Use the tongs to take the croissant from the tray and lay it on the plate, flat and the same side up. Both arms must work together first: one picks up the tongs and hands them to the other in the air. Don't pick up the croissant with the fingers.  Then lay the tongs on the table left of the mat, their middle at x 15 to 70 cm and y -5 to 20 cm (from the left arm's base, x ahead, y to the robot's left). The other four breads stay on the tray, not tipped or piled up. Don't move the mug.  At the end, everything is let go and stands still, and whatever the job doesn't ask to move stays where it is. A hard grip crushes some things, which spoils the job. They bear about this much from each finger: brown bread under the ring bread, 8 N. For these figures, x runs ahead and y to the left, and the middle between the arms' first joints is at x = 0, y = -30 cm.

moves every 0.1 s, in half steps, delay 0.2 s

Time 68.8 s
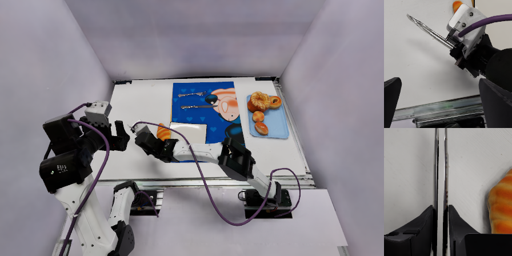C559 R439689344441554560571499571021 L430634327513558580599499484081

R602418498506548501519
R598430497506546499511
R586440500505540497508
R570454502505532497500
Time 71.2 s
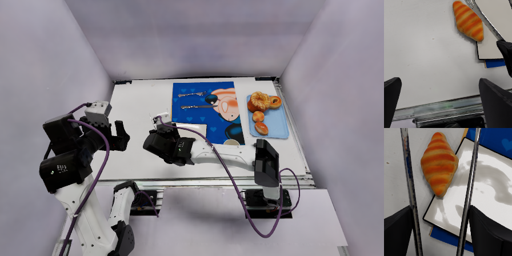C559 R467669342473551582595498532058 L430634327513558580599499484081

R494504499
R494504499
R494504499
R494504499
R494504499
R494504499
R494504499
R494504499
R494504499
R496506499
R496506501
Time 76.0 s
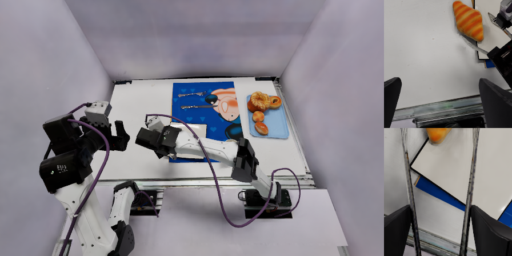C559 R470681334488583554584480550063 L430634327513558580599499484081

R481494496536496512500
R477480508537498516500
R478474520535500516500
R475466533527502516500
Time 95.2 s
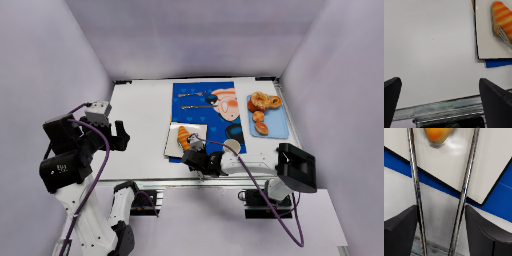C559 R499701326472576559592503540050 L430634327513558580599499484081

R506504499
R506504499
R506504499
R504502499
R504502499
R506504499
R504502499
R504502499
hold
hold
R504500499500500498514
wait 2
R496496501500500502489
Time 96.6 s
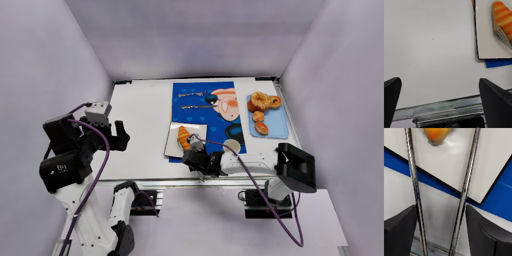C559 R499702325473576559592501540057 L430634327513558580599499484081

R494496501501500504488
R492496502501500504490
R492496502
R492496502
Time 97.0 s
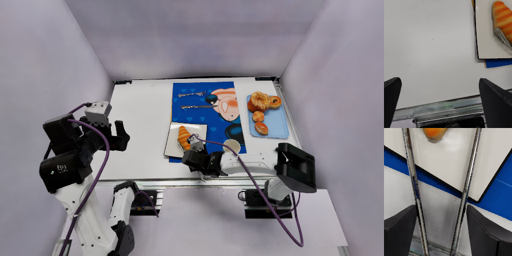C559 R500702325474577559592500540053 L430634327513558580599499484081

R492496502
R492496502
R492496502
R494496501
R494496501
R496498501
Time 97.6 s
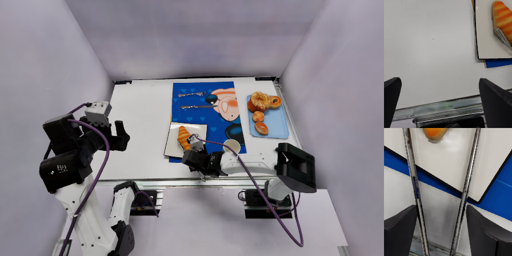C559 R500702325474577559592501540053 L430634327513558580599499484081

hold
hold
hold
hold
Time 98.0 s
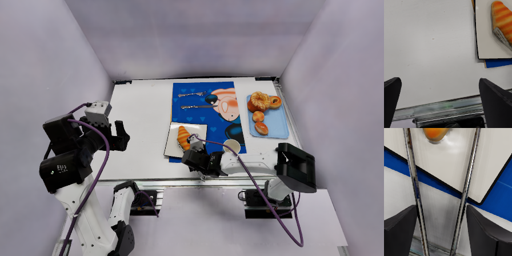C559 R499702326473576559592502540053 L430634327513558580599499484081

R500500500500500500504
hold
hold
hold
hold
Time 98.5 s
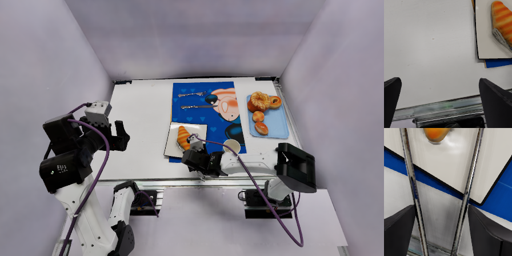C559 R499702326473576559592502540057 L430634327513558580599499484081

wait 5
R504498493
R507496488
R511492477
R516490472
R516488472
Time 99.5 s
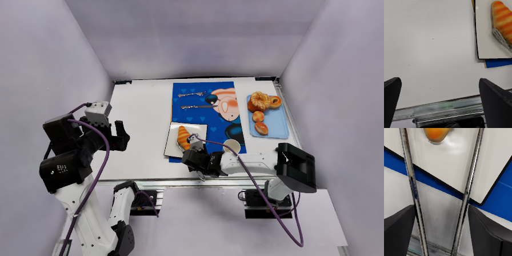C559 R499702326473576559592502539057 L430634327513558580599499484081

R518484471
R517480475
R519480477
R517482484
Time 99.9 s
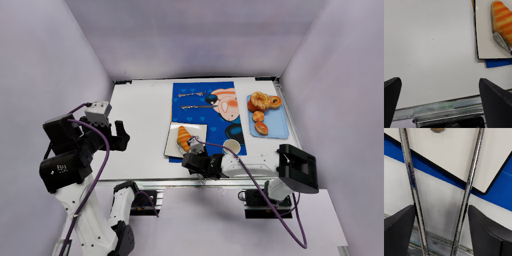C559 R500702322473577558592503540057 L430634327513558580599499484081

R520482487506502499500
R520484487506504499500
R521482485506504499500
R519480483506504499500
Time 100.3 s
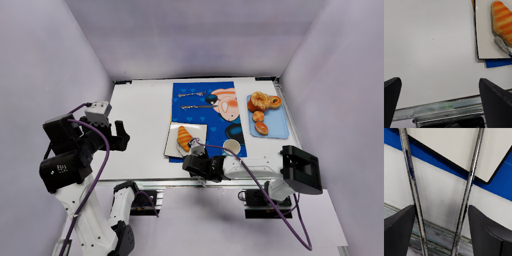C559 R500701319472578557592504540057 L430634327513558580599499484081

R519482491508502498500
R518484496508502498500
R517486502508502498500
R515486503508504498500
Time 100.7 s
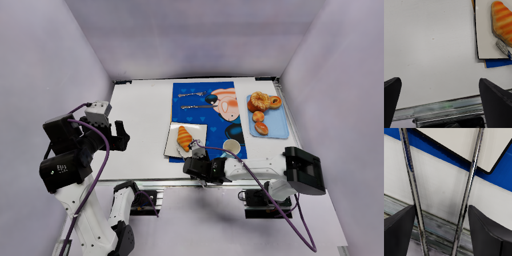C559 R501700316472578556592504540057 L430634327513558580599499484081

R515486503508502498500
R515486503508502498500
R513488503508502498500
R507492502
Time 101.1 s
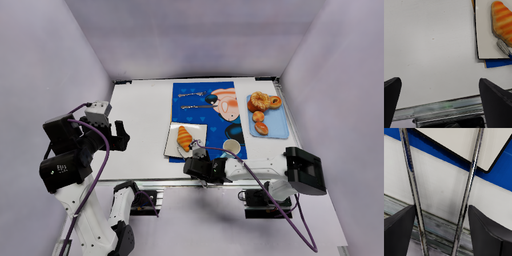C559 R502700316473578557592503540057 L430634327513558580599499484081

R503498503
hold
hold
hold
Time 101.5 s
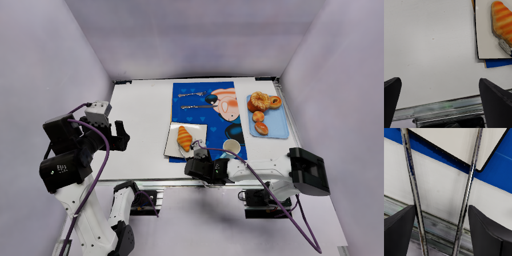C559 R503698317473576559592502539057 L430634327513558580599499484081

hold
R498502499498500500493
R500502498498500500493
R500502498498500500494
hold
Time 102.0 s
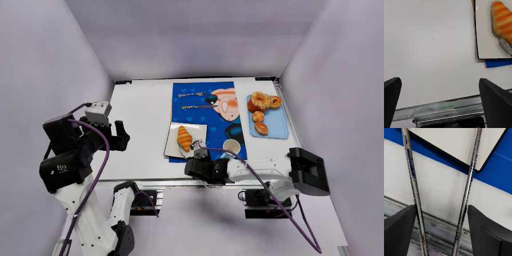C559 R503698317473576560592502539054 L430634327513558580599499484081

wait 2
R500482498
R499464496500496500500
R500432492
R494398491503492503500
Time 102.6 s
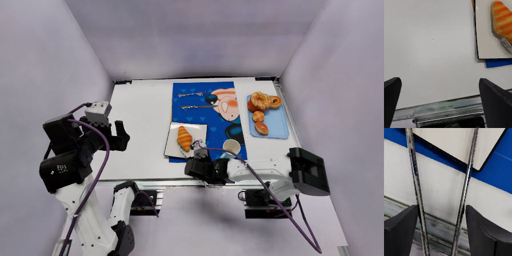C559 R503699317474576560592501539051 L430634327513558580599499484081

R478380495504488509492
R472382496506484509492
R455424509507480504476
R438462517508476500480
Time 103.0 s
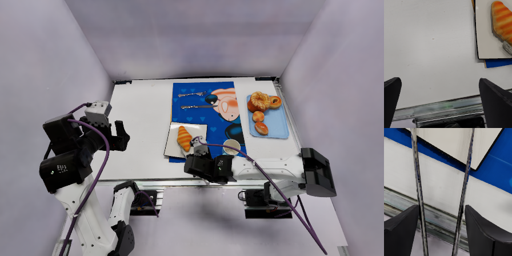C559 R502687316472575560592503540048 L430634327513558580599499484081

R422488525510474500469
R407502531509474502481
R395500533508472506476
R390494537509472512486
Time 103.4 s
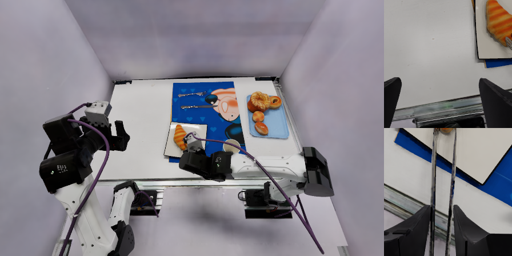C559 R496682318467573560588500547020 L430634327513558580599499484081

R384484538510470516486
R379482537510470518486
R377484536510470518490
R377486538510470518490
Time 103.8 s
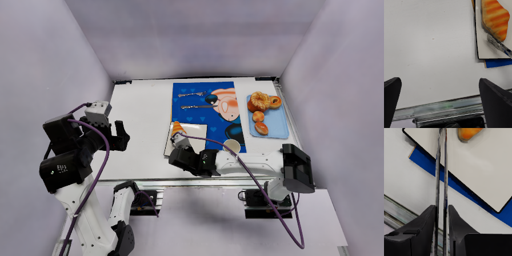C559 R484685323463571559583498556015 L430634327513558580599499484081

R381490535510468516490
R383494534510468516490
R383492536510472516490
R383492536508476517490
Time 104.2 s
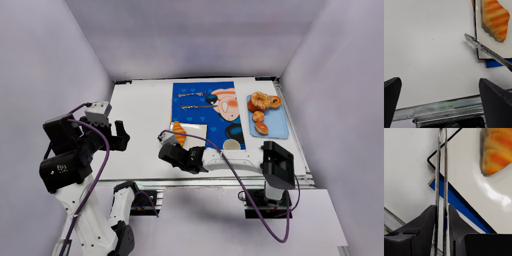C559 R471688328455568557577497564015 L430634327513558580599499484081

R383492536508480517490
R385496534508482517490
R389500533508484515490
R391504534506484515490
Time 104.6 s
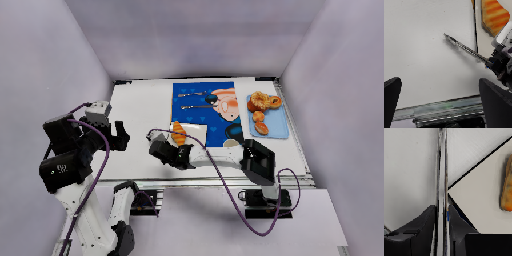C559 R458692332450566555572497569015 L430634327513558580599499484081

R395510533505484513490
R399516534505484511490
R405526531504484509490
R410532528504482507490
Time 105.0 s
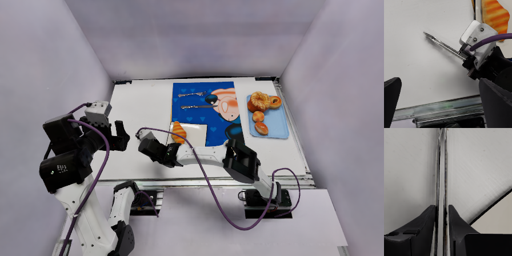C559 R444695337445563555570497572015 L430634327513558580599499484081

R434526518501484506490
R452528514499486502490
R465532508499488502490
R467536508498488500490
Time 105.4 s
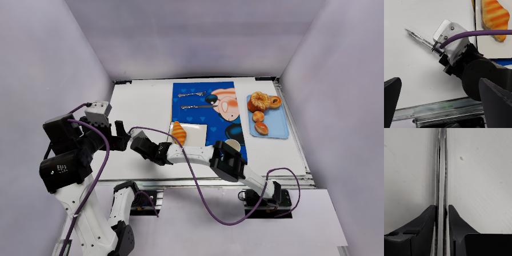C559 R433699342442560555568498574015 L430634327513558580599499484081

R473544507498488500490
R479536505498488499490
R484538504498490499490
R484536504498490499490
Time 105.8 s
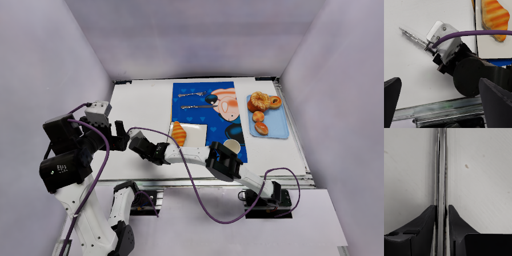C559 R430702343441559555567498574015 L430634327513558580599499484081

R486536503498490499490
R486532503498490499490
R488532503498490499490
R488532503498490499490
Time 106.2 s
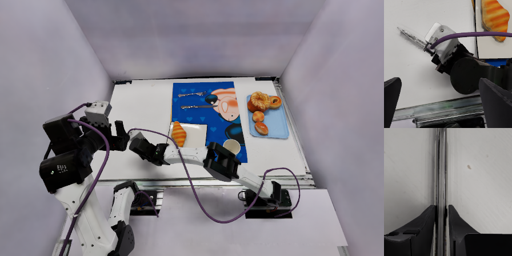C559 R429705343441559555567498574015 L430634327513558580599499484081

R488536503498490499490
R488536503498490499490
R488534503498490499490
R490528502498490499490
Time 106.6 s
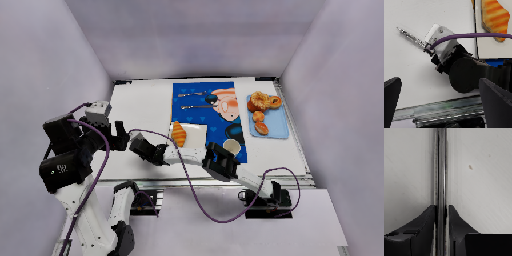C559 R428707344441559555567498574015 L430634327513558580599499484081

R492524500498490499490
R492520502498490499490
R492520500498490499490
R492520500498490499490
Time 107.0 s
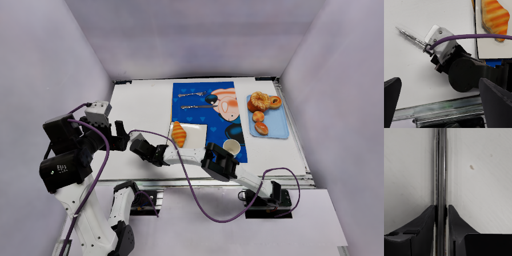C559 R428708344441559555567498574015 L430634327513558580599499484081

R494518499498492499490
R496514499498494499490
R499510496
R501510496
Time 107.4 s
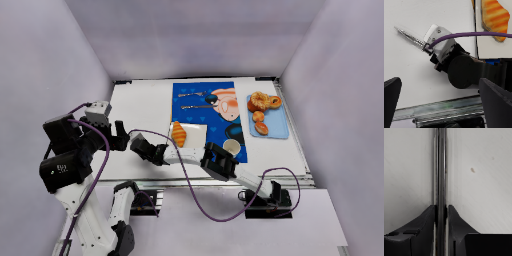C559 R427709345439558554565498576015 L430634327513558580599499484081

R501510496
R503510495
R503510495
R505510497
R506510499
R504510499
R504510499
R504510499
R504510499
R504510499
R510488500498502499490
R515466501497504497490
R530434497495510495490
R546404493492514494490
R571392487488526493490
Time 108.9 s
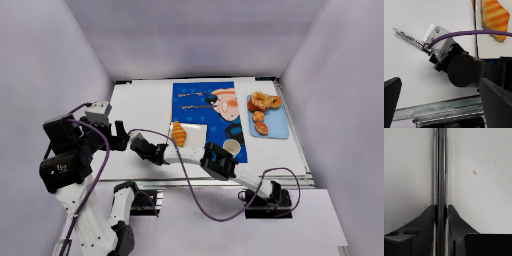C559 R427709345438559553564498577015 L430634327513558580599499484081

R589380487488536495490
R578382492492536500490
R580380499497542503490
R578378500498546507490
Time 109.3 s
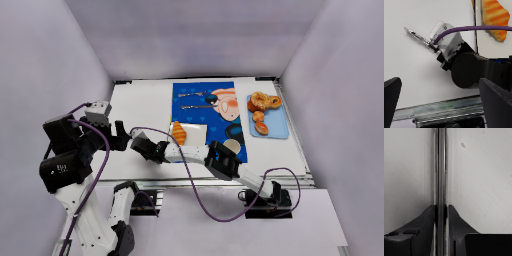C559 R436707342449569551569498572015 L430634327513558580599499484081

R570382500500544510490
R577376496500546510490
R575374496503546512490
R569376498505544511490
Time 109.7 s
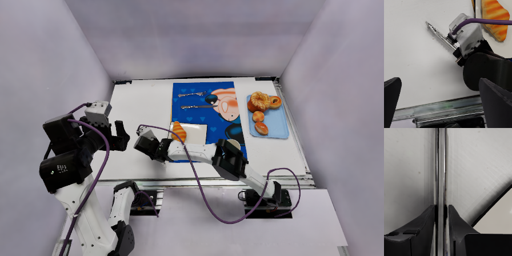C559 R448703340462576553580497561015 L430634327513558580599499484081

R564382499507542513490
R555390499507540513490
R549402501507538513490
R544408502509534510490
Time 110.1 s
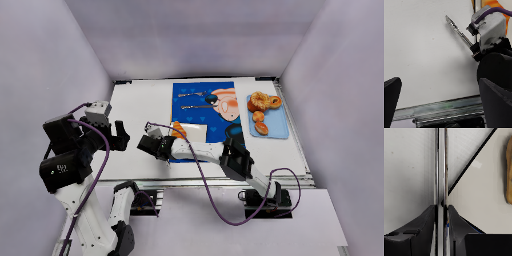C559 R458699338475580554588496547015 L430634327513558580599499484081

R530408505512526514490
R520412507513524513490
R511412510514522517490
R509416510514524515490
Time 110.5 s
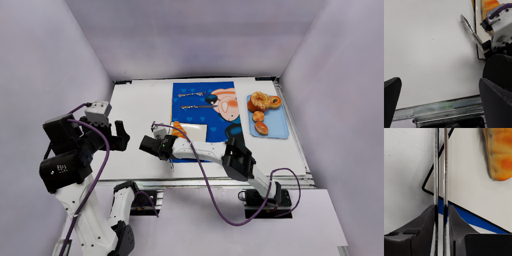C559 R464699336485583553593494536015 L430634327513558580599499484081

R509420510512524516490
R510424508512524514490
R511432510513522509490
R511436510512518507490
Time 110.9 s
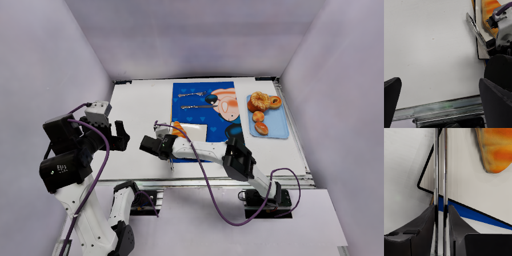C559 R466698335488584553596495529015 L430634327513558580599499484081

R511438512514514507490
R507444513516510506490
R507446513516510506490
R507446513515508505490
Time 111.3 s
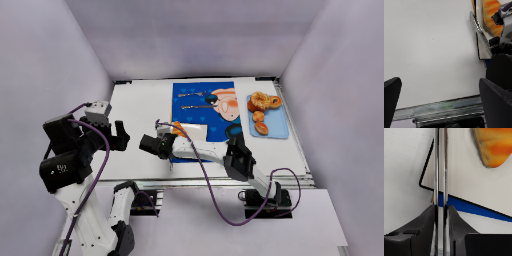C559 R466696335490584553597497524015 L430634327513558580599499484081

R507446513515508505490
R507448513515506505490
R503452514514506505490
R498456511510504508490
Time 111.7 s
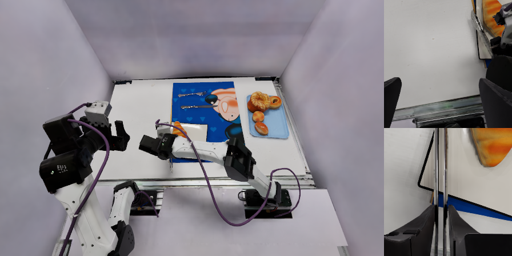C559 R467696335492583554598496522015 L430634327513558580599499484081

R492460508507502511490
R487468505505500511490
R486482503502498510490
R488496501
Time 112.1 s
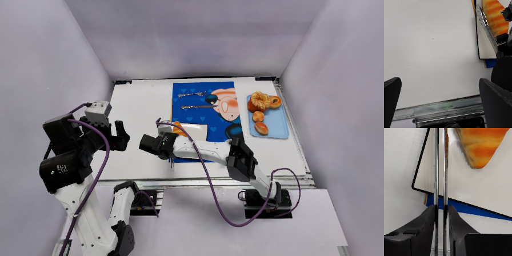C559 R469691336493581558598495519015 L430634327513558580599499484081

R490508500
R492510500
R495512497
R499512496
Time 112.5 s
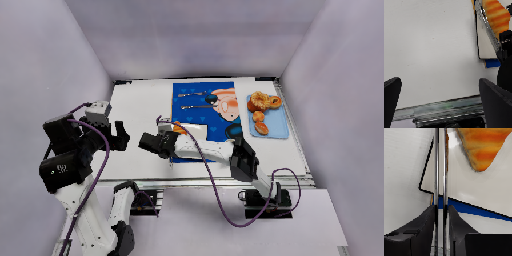C559 R467688337490580560598498519015 L430634327513558580599499484081

R501514496
R503514495
R503514495
R505514495497498495490
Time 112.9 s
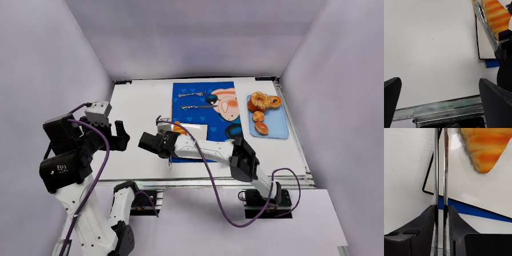C559 R466688337489579560598500519015 L430634327513558580599499484081

R503512495
R503512495
R503512497
R503512495
R507518494495500495490
R511524495493502496490
